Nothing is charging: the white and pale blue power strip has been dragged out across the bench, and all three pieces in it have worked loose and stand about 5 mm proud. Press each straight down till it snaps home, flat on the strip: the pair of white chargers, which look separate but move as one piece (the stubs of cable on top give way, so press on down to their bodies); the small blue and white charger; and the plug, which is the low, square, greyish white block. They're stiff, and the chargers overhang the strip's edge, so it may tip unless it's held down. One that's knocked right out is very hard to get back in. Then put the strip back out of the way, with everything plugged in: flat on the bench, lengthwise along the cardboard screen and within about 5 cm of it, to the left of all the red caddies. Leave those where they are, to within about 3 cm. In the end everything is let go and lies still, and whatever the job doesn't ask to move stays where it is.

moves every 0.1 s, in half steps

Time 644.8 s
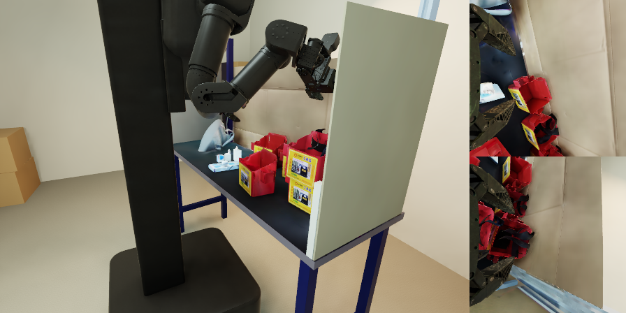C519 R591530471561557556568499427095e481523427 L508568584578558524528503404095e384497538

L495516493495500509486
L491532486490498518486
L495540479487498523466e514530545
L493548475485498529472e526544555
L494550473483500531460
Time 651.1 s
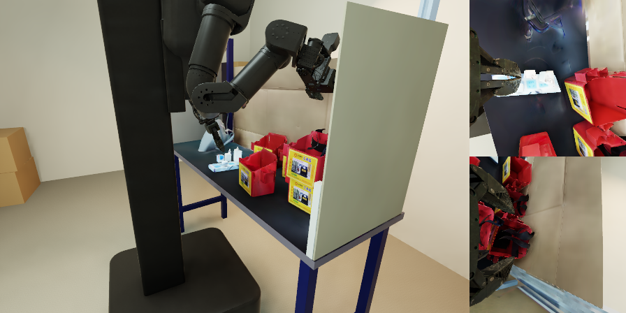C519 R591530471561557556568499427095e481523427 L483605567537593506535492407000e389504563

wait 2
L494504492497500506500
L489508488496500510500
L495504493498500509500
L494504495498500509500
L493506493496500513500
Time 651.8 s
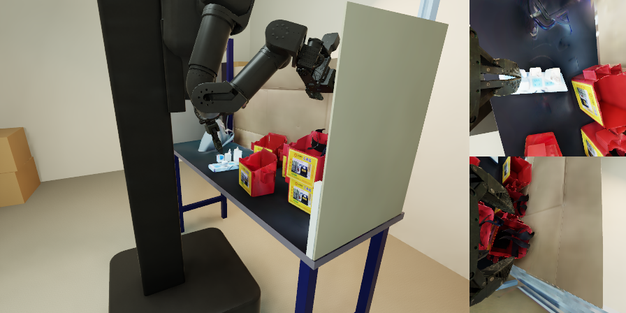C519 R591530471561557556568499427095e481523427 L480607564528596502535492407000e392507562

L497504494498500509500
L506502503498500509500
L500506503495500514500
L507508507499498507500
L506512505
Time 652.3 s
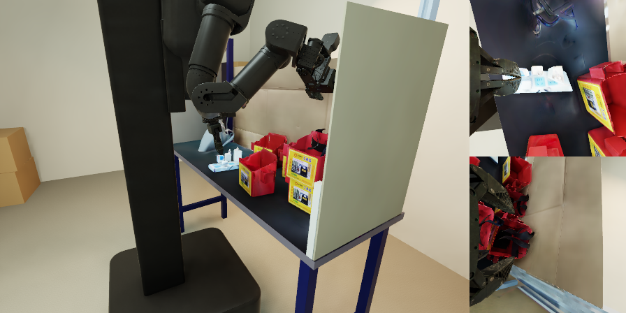C519 R591530471561557556568499427095e481523427 L480608563520598500536492407000e398513560

L499514504e503498521
L499512501e503498524
L499512501
L500500500
L500500500
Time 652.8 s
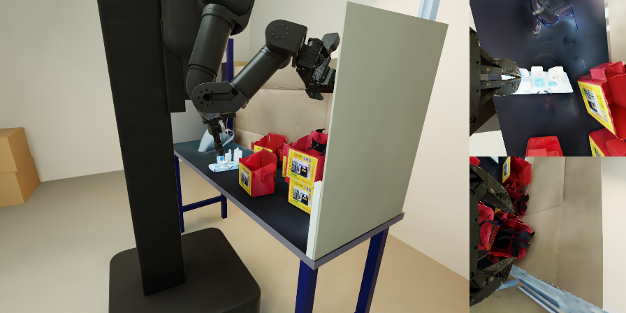C519 R591530471561557556568499427095e481523427 L480609563520598500536493407000e398512563

hold
hold
L498488490
L496476480
L510486471
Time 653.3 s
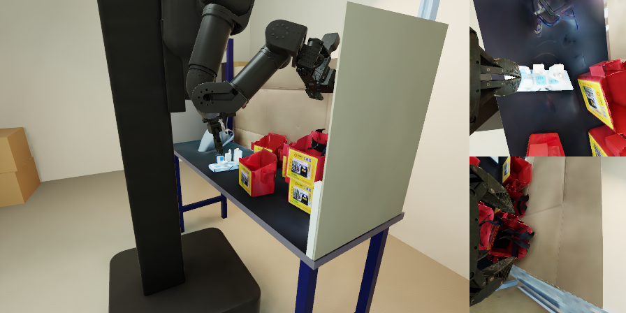C519 R591530471561557556568499427095e481523427 L480607561519598500536493407000e397512561

L520500472e511508499
L524504470e513510506
L519504479
L512500487
L507506493
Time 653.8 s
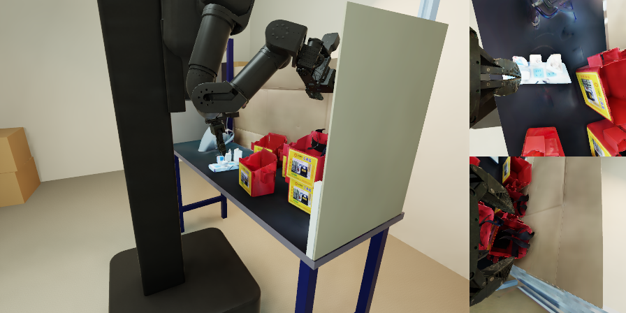C519 R591530471561557556568499427095e481523427 L484607556520598501536493407000e401515560

L503512494
L503514494e499498516
L503514497e501498517
L501514499
L501512496
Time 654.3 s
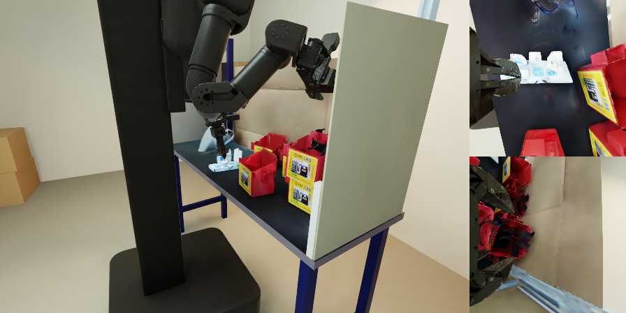C519 R591530471561557556568499427095e481523427 L484611555520598500536493407000e401515562

L501506496
hold
hold
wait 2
L506502505
L511504512
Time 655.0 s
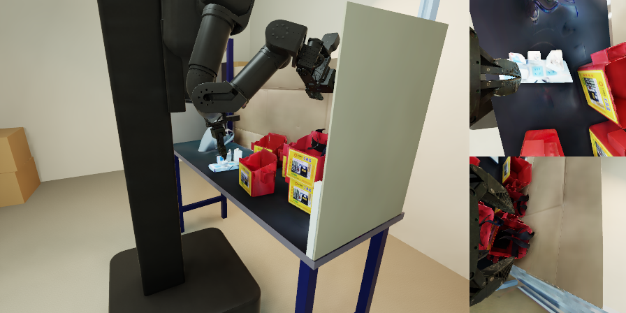C519 R591530471561557556568499427095e481523427 L485611555520598500536493407000e402515562

L512506514
L506506511
L502506504
L500510503
L500510500
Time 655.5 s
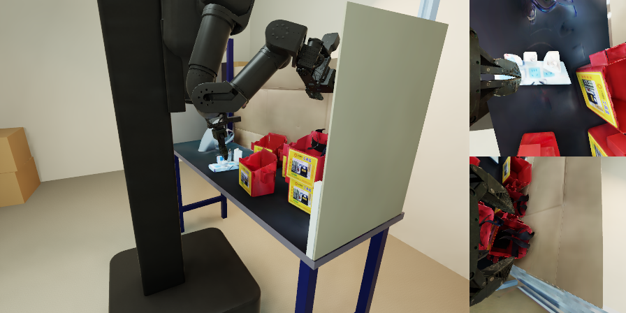C519 R591530471561557556568499427095e481523427 L486613557520598500536493407000e404516564

L500510500
L499512499
L499512499
L499508499
L499510499
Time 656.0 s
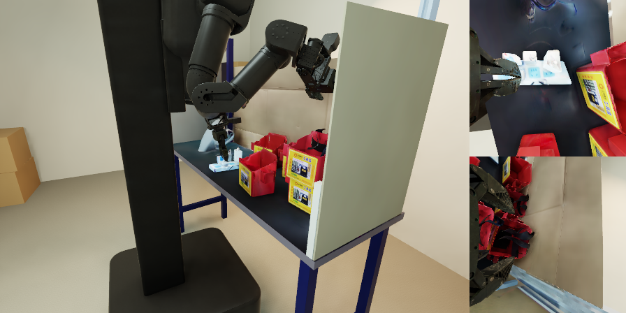C519 R591530471561557556568499427095e481523427 L487615557520598500536493407000e404517564

L500500500
L500500500
L499504501
hold
L497480500
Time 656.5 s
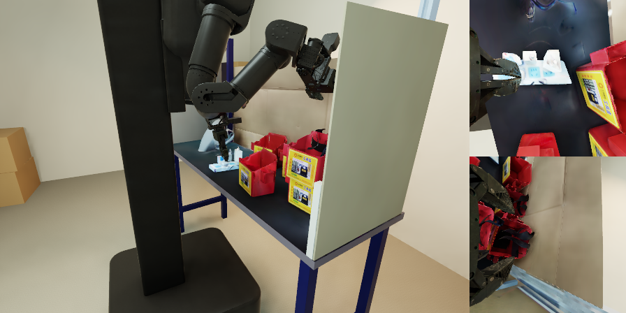C519 R591530471561557556568499427095e481523427 L487614557520598500536493407000e404517564

L497458500
L508450521
L515454543
L517472547e506498529
L513490533e503494535
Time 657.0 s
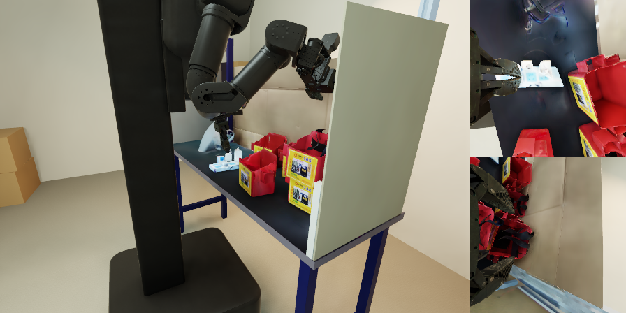C519 R591530471561557556568499427095e481523427 L489605563520598500536493407000e405517566

L504502522
L505500515
L506500514
L507500517
L505500515e500492527
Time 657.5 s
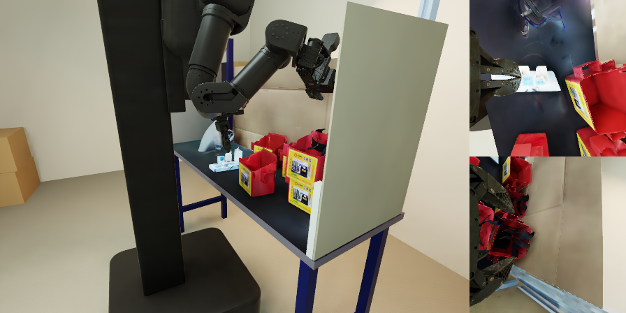C519 R591530471561557556568499427095e481523427 L490605567520598500536493407000e406517570

L502498510e497492524
L497500506
hold
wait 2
L499508501
L499516504
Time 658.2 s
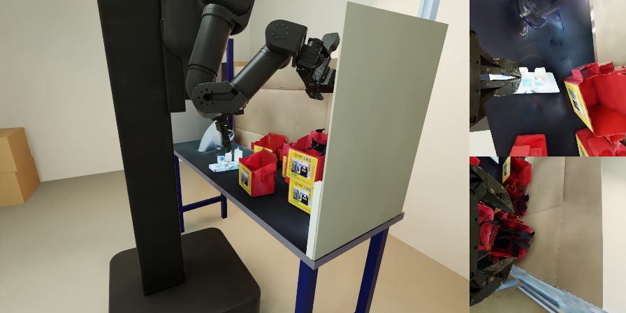C519 R591530471561557556568499427095e481523427 L490606568520598500536493407000e406516573

L499516504
L501512501
L500510500
L500512500
L499510501e503498511
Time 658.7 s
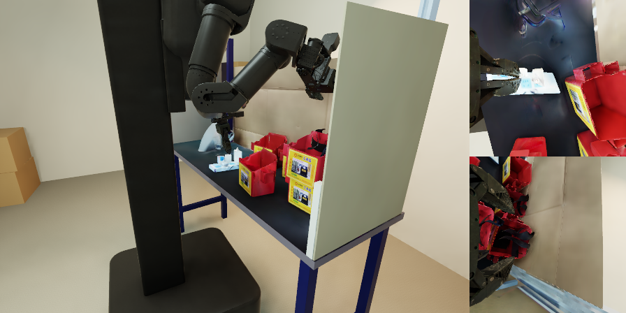C519 R591530471561557556568499427095e481523427 L491608568520598500536493407000e407516573

L499510501e503498511
L496512502
L500500500500500500500
L500500500
L499500501
hold
L496482499
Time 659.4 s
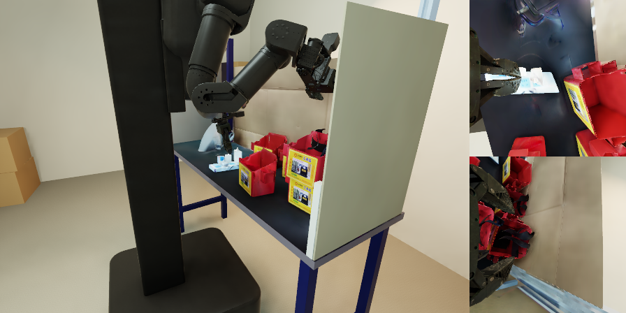C519 R591530471561557556568499427095e481523427 L492608568521598500536492407000e407516575

L494464497
L500454500
L500452503
L502472504
L502492504e498494511
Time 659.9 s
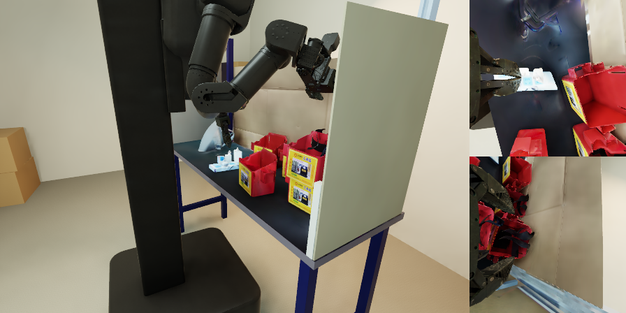C519 R591530471561557556568499427095e481523427 L491599567521598500536492407000e406515574

Le498494511
hold
hold
hold
L501502499500500500540
L506502497503500500540
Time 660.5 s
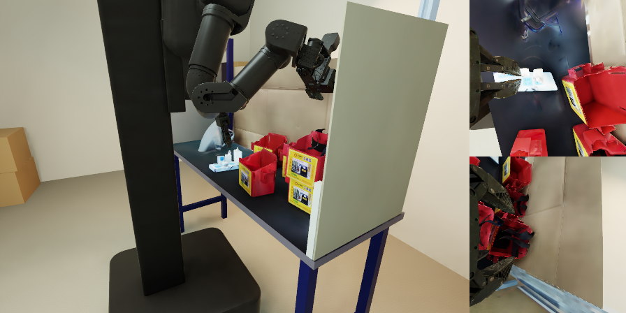C519 R591530471561557556568499427095e481523427 L491599568520598501536493407016e406515575

L510506492503500500540
L515510489503498500540
L515514489504498498540
L516516488504498498540e510506501
L511522488503500500532e510504504
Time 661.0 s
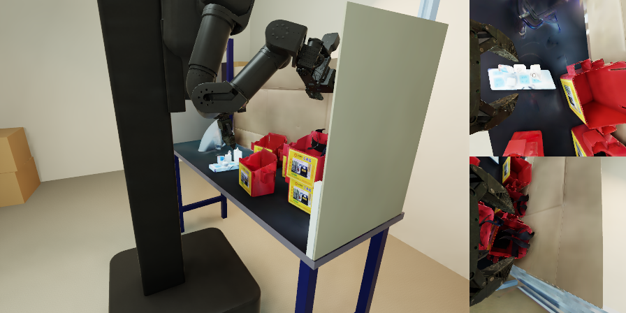C519 R591530471561557556568499427095e481523427 L494602565521598504537496407075e408517573

L507526493501500501519
L504528496500500500509
L504532498
L500538500
L500540500
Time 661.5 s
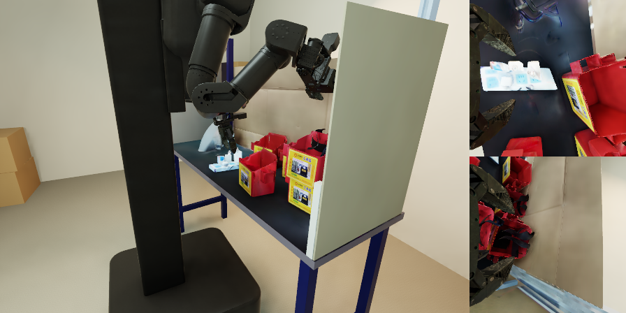C519 R591530471561557556568499427095e481523427 L494611565521598505537497407095e410518573

L501546499
L500546500
L499538499
L500530500
L503526500
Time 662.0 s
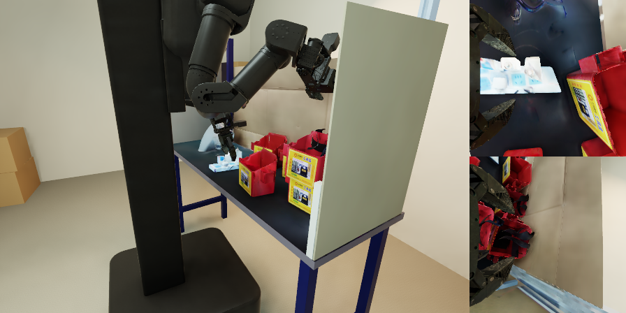C519 R591530471561557556568499427095e481523427 L494621565521598505537497407095e412519573

L503522500
L501516499
L501512499
L503512500
L503514500
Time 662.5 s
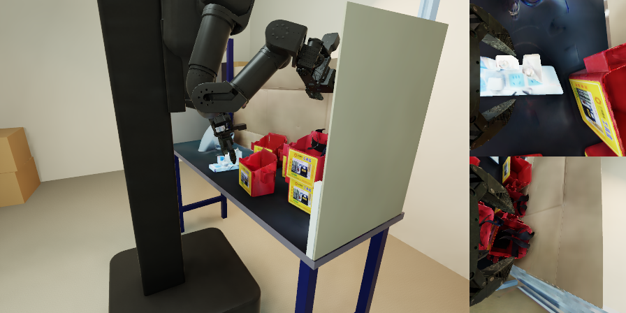C519 R591530471561557556568499427095e481523427 L494625565520598505537497407095e413519573

L503514500
L503508497
L504502498500500500473
L503500500500500500473
L501500501500500500477
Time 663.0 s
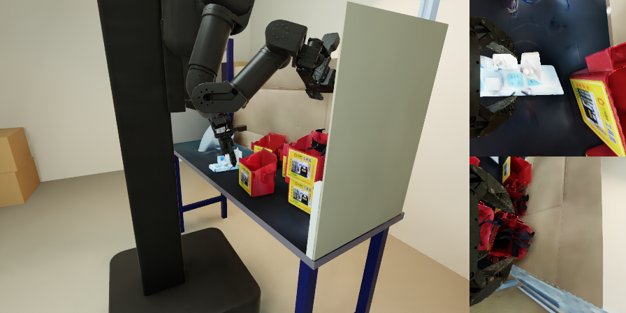C519 R591530471561557556568499427095e481523427 L495626565520598505537497407083e414520573

L500500500500500500486
L500500500500500500486
L500500500500500500486
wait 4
L499482501
L499462501
L487452518500492497490
L473452533500486497490
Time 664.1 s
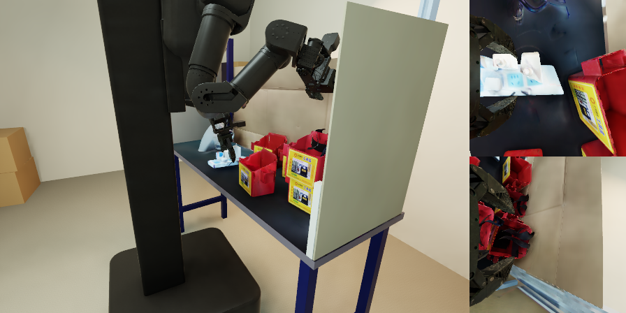C519 R591530471561557556568499427095e481523427 L492620566520598505540496408083e410518573

L468470530501488499490
L484484518501494499490
L492490509500496500490
L493490510500496500490
L495490512501494499490
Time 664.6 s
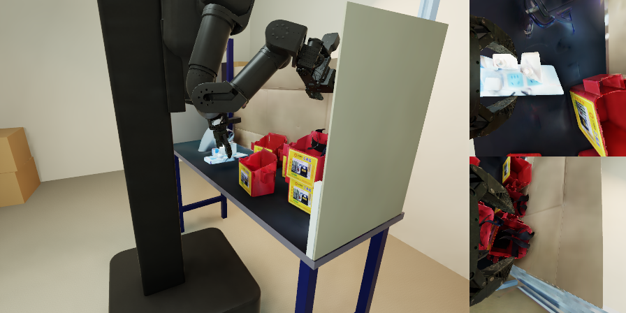C519 R591530471561557556568499427095e481523427 L487617570519598506545497411083e405515574

L493488510
L497490506
L502494504
L504496504
L507496504
L507496504
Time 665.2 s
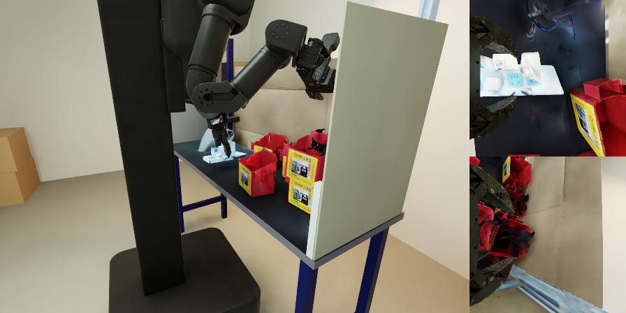C519 R591530471561557556568499427095e481523427 L486616570519598507546497411083e403514573

L506496503
L504498501
hold
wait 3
L500500518500488500490
L499500537500476500490
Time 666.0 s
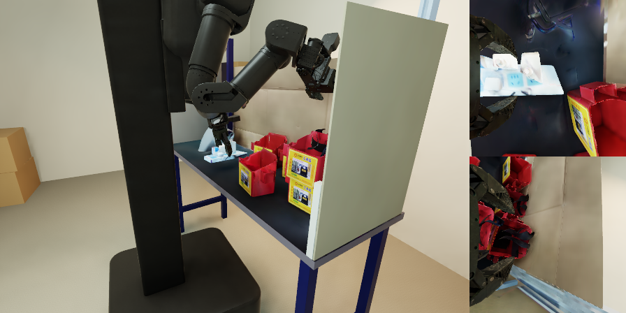C519 R591530471561557556568499427095e481523427 L487615573520598508551497414083e403514572

L496500555500466500490
L495502560499462501490
L495502565500460503490
L498500565500460500490
L502500564501460499490
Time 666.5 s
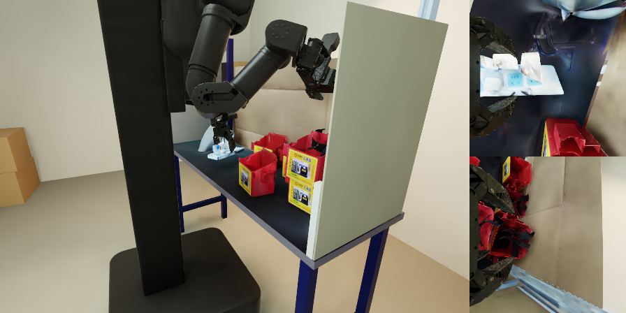C519 R591530471561557556568499427095e481523427 L487615586516598513575496434083e404516567

L502502564501460501490
L509502559500460500490
L516500560500460500490
L520502556500460500490
L526502555500460500490e537518504
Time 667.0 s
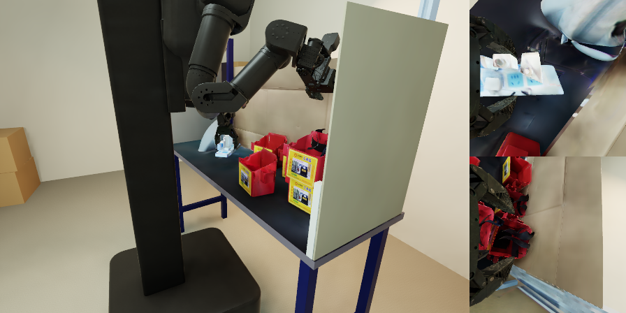C519 R591530471561557556568499427095e481523427 L489616603509598519595497469083e413522562

L530504551499460499490e540516512
L534504549501462499490
L540504542500460500490
L546504542500460500490e559516513
L550504543500460497490e559512524
